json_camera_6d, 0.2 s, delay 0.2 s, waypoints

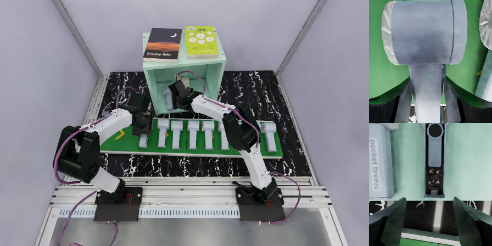R -9 -107 965, -7 -27 96, 99 -12 4, 59. L -200 58 889, 2 22 98, 100 5 -4, 37. Camera 853, -1 -51 -86
{"right": {"position": [-0.009, -0.107, 0.965], "rotation": [-0.099, -0.956, -0.276, 0.992, -0.115, 0.042], "gripper": 0.059}, "left": {"position": [-0.200, 0.058, 0.889], "rotation": [0.059, -0.974, 0.219, 0.998, 0.053, -0.037], "gripper": 0.037}}

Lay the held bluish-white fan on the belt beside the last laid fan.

{"right": {"position": [-0.007, -0.110, 1.009], "rotation": [-0.105, -0.959, -0.265, 0.992, -0.119, 0.037], "gripper": 0.058}, "left": {"position": [-0.190, 0.061, 0.899], "rotation": [0.044, -0.989, 0.144, 0.998, 0.038, -0.044], "gripper": 0.000}}
